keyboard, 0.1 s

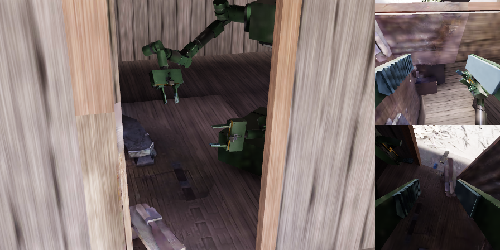R -79 861 2019, 21 78 -59, -87 -13 -47, 58. L 124 997 1915, -94 -12 -31, 9 -99 8, 86. Base. Camera 1512, 0 44 90, 100 0 0

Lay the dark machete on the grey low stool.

R> x1 B 5 1 0.0
